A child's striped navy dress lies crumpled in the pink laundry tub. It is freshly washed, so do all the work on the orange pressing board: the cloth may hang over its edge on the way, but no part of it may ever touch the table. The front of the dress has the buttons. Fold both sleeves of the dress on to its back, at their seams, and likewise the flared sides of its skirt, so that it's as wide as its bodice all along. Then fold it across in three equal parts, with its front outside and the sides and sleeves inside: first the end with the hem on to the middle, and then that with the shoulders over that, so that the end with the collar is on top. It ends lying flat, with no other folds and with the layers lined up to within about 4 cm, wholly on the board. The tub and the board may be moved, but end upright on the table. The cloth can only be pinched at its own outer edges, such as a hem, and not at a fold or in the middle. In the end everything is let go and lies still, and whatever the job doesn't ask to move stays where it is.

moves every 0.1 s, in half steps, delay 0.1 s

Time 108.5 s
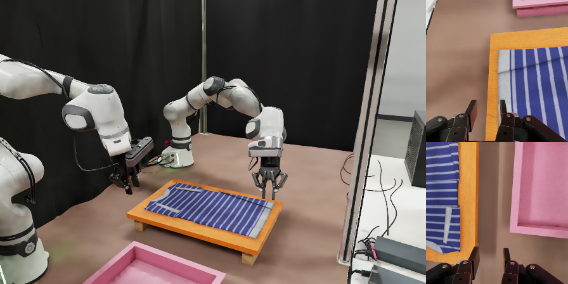C519 R432626490512597519459522412035e306537492 L553651517491585448410515541034e512575659

R473538490501500508500 L492508501
R483526493 L496504499
R492512497
hold
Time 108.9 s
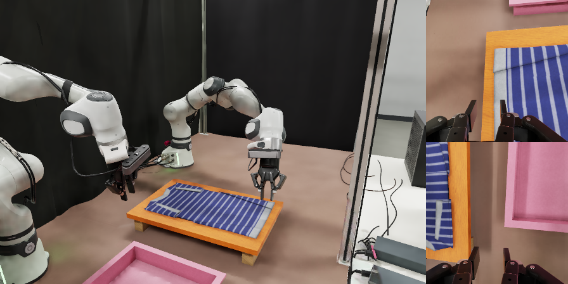C519 R428632489508598519458521412035e306537491 L551652517489586449410513542034e512576659

R506498499
R506498499
R506498499 L504502501
R506498499
R506498499
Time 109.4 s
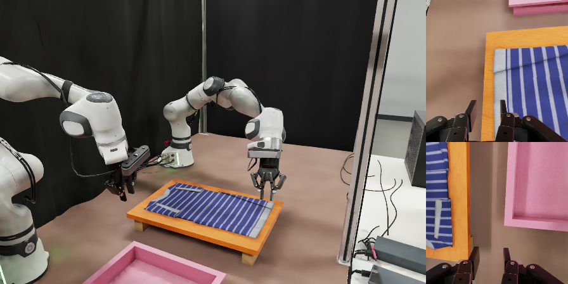C519 R428632489508598520458521412035e306537491 L551651517489586449410513542034e512576659

R506498499
R506498499
R504500499
hold
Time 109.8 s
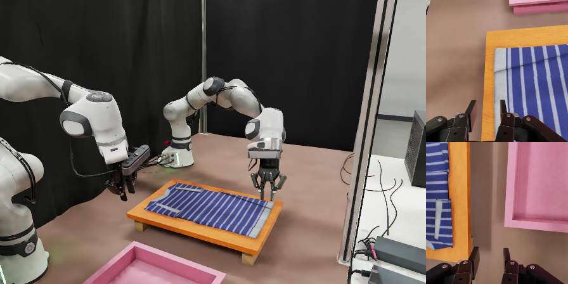C519 R428631489509598519458521412035e306537491 L551652517490586450410514542034e512576658

hold
hold
hold
hold
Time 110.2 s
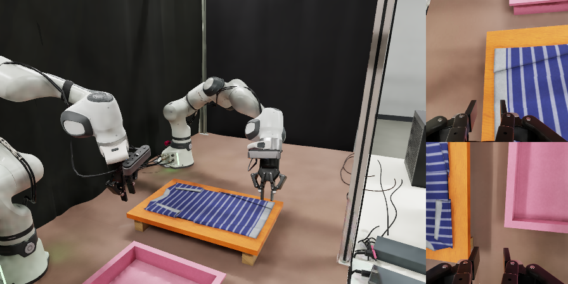C519 R429632489508598519458521412035e307536491 L551652517490586450410514542034e512576658

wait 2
L498530502
L496560501500496500500
L494578501
L494584499
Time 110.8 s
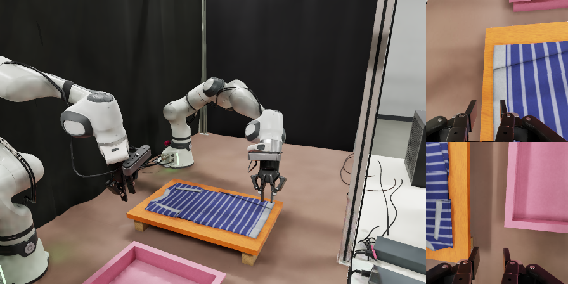C519 R429632489508598519458521412035e307536491 L552655518490586451410513542034e512577658

L494576499
L496558499
L496544499
L498534498
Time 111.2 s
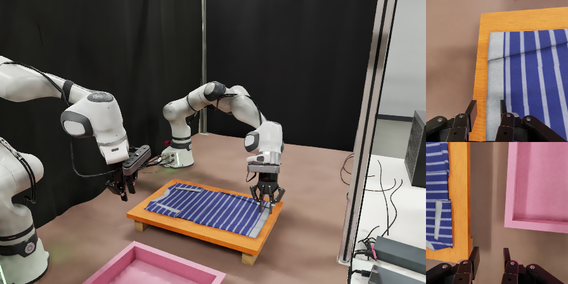C519 R429632489508598519458521412035e307536491 L551667518489586451409512540034e513582656

L498520498
L498518498
L500516498497500495500
L500512498497500495500
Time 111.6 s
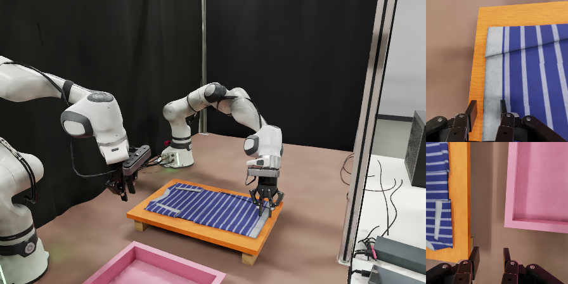C519 R429632489508598519458521412035e307536491 L551670518489586450409511540034e513583656

L500510500
L498498500
L498488500
L498488500
L498490500
L498490500
L498492500
L498492500
L498492500
L498494502
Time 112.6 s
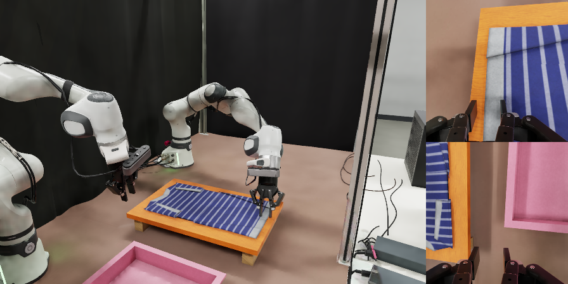C519 R429632489508598519458521412035e307536491 L551670517490586450409512539034e513583656

L495496503
L495500505500500498466
L495500507500500498466
L497502508502498500468
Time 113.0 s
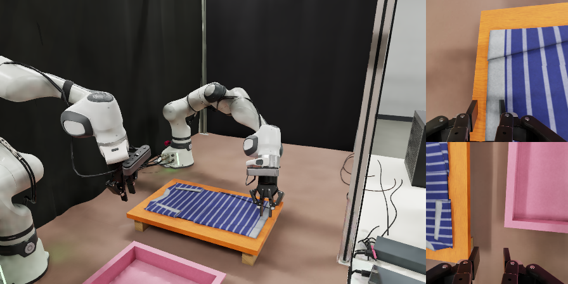C519 R429632489508598519458521412035e307536491 L551669517491586449409514540027e513583656

L499502508502498500478
L503500507502498502487
L503500505500498500489
L502500502500498500489
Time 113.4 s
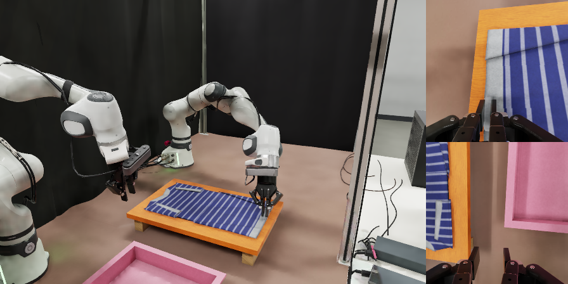C519 R429631489508598519458521412035e307536491 L551669517491586449409514540011e513582656

L500500500500500500489
hold
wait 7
L490460502
L481420507
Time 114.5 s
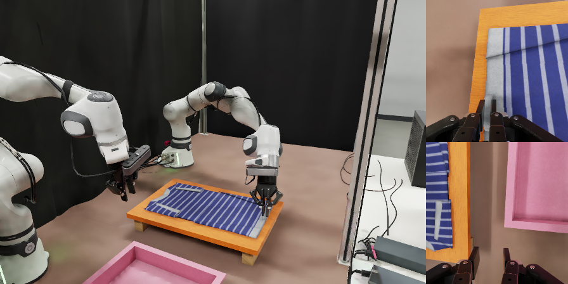C519 R429632489508598519458521412035e307536491 L551669518491586449409514539011e513581657

L467386515498500500490
L457370528498500498490
L441376544499500494490
L427388556500500490490
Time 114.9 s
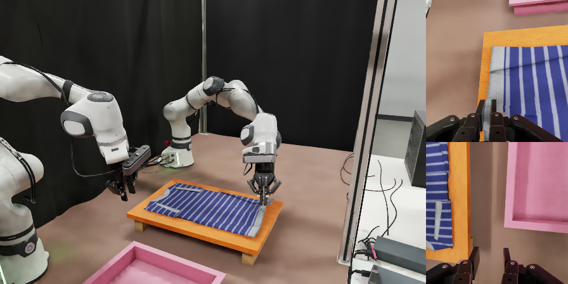C519 R429632489508598519458521412035e307536491 L546651517493584446410518540011e510571661

L413404564496500485490
L405416568493498481490
L404438572493498481490
L408452573495496481490
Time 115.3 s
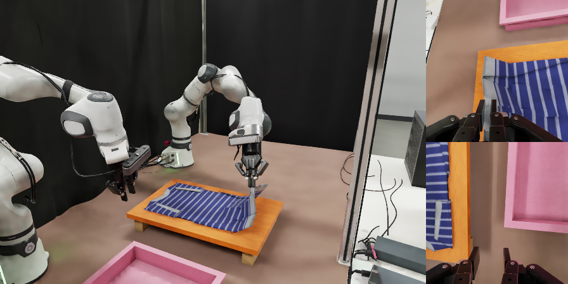C519 R429632489508598519458521412035e307536491 L535638521498582443412525540011e505557667

L421464569495496481490
L425470565495496481490
L424474561493496479490
L431476556493496481490
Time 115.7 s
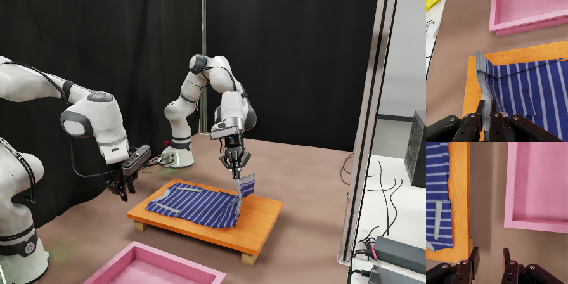C519 R429632489508598519458521412035e307536491 L520633529505580440415535539011e493544673

L429484556491496478490
L427488552491496478490
L428490546491496478490
L427492541491498480490
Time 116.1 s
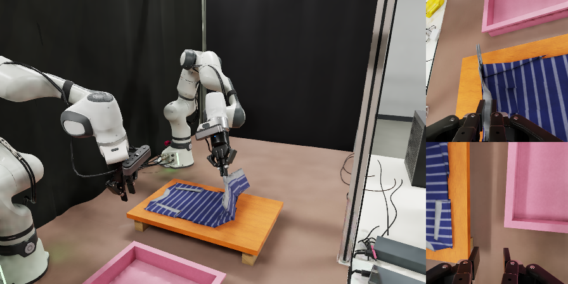C519 R429632489508598519458521412035e307536491 L509635536513578438419544538011e482537675

L445486530490498486490
L452486523492498489490
L459488518491498491490
L455494513491498491490
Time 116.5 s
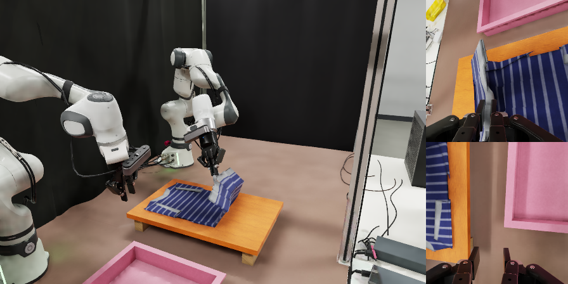C519 R429632489508598519458521412035e307536491 L502636541519575436422551537011e471533675

L458494508493500493490
L453498501495500495490
L458504498493502493490
L454512495493502493490
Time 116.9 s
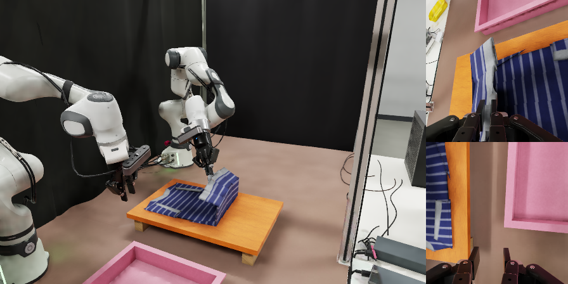C519 R429632489508598519458521412035e307536491 L497638545521573436423553535011e466532675

L461512492491502491490
L455520489492502489490
L451536486490500486490
L442548485490502486490
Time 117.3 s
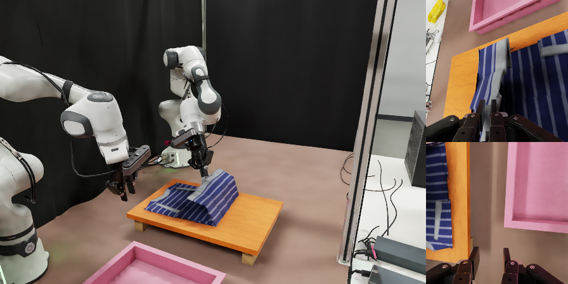C519 R429632489508598519458521412035e307536491 L492642549524572435425557535011e464532674

L442552485490502488490
L447566490492502489490
L454578497494502489490
L460580500496502489490
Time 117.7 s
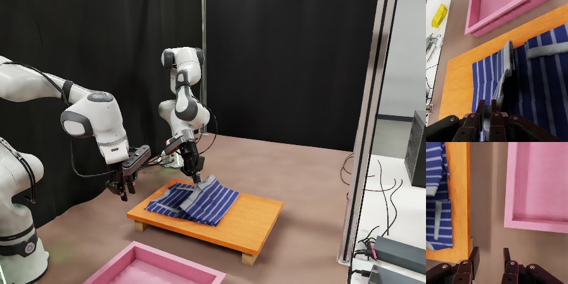C519 R429632489508598519458521412035e307536491 L484650550528567431429563533011e462533672

L470558495497502493523
L479532491497502495523
L488510484496500497523
L493498483496500499514
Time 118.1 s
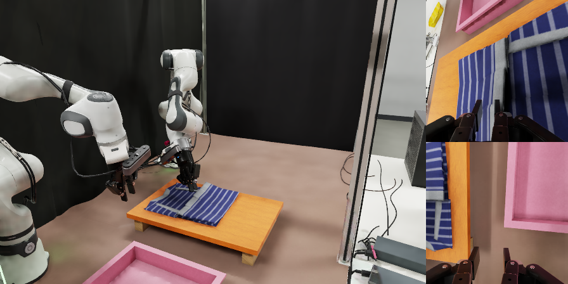C519 R429632489508598519458521412035e307536491 L480659552530566431432565533024e462535669

L491496482498502500506
L490496484
L490496484
L492498485
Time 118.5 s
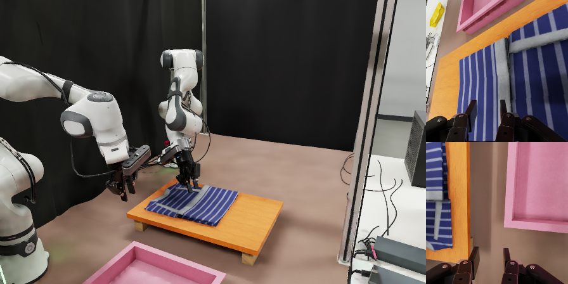C519 R429632489508598519458521412035e307536491 L480659551530566431431565532034e462535668

L496500487
L499502492
L503506496
L502506498
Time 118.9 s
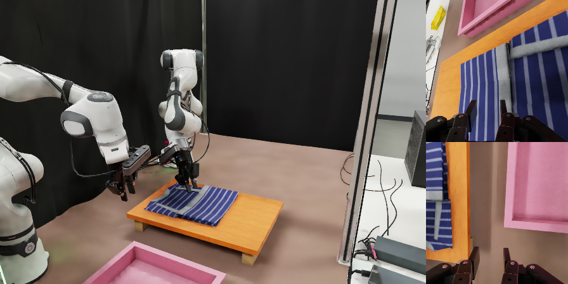C519 R429632489508598519458521412035e307536491 L479658550530565430432566532034e462535668

L494468513
L484428528
L464422535509504509500
L447426542515508519500
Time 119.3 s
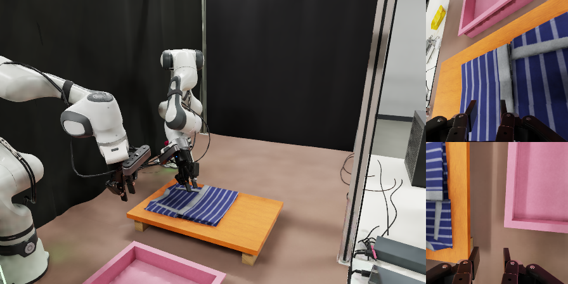C519 R429632489508598519458521412035e307536491 L478656549529566431432565533034e462534669

L434452545522510528500
L437478543524510528500
L450492535521510523500
L453500531517510519500
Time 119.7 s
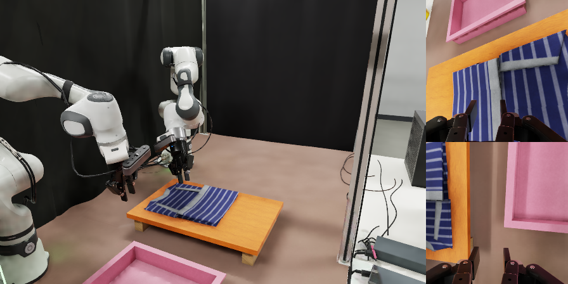C519 R429632489508598519458521412035e307536491 L470649552518575436426553541034e461532674

L457502532515510519500
L454496525512508516500
L458494526510508514500
L468496536510508512500
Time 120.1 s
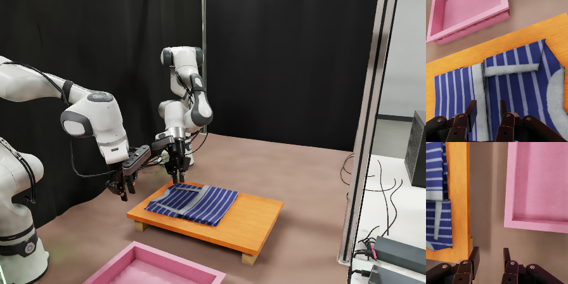C519 R429632489508598519458521412035e307536491 L464651552508581442422542548034e461532675

L474496535512508512500
L478496539512508512500
L484498538511506508500
L472502536517508511500
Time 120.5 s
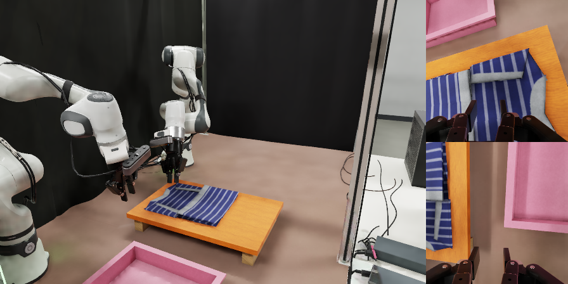C519 R429632489508598519458521412035e307536491 L458650552498584446421532552034e462531677

L477504533515506508500
L465504529520508513500
L462508525520508517500
L459508518521508519500e536504503
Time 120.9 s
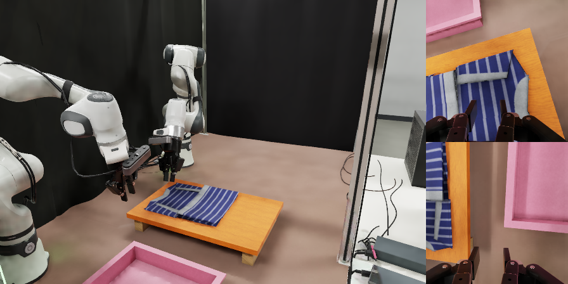C519 R429632489508598519458521412035e307536491 L453651556491587452421523557034e464530679

L471504508514506514500e535506499
L475502502512506514500
L480502501512506512500
L479504503512506512500
